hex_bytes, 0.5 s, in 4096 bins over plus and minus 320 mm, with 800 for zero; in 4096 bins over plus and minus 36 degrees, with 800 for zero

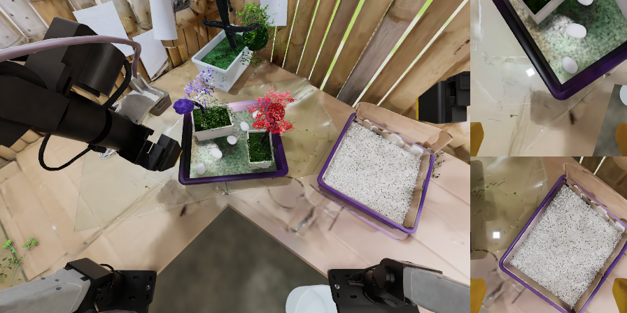R 363 243 224, 1 87 49, 100 -2 1, 93. L -171 334 215, 20 92 34, 88 -2 -48, 94. Camera 560, 0 87 49, 100 0 0

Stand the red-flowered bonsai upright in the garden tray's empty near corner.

80080080080080080001D76E558677A0881F42300E
